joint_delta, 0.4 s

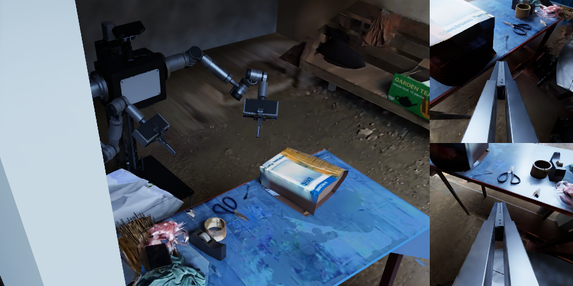R joints 141 -108 -101 -109 -2 107 -2, 577 -99 154, 77 28 -57, 33 -94 0, 0. L joints -135 -59 115 -97 -65 70 15, 704 292 144, 55 -62 -56, -74 -68 2, 0. Torso joints 488. Base. Camera 1897 -941 1264, -64 52 -56, 63 77 0

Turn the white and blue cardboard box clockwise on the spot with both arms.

R549465494518482531505500 L433482502569450530555500 B500500500
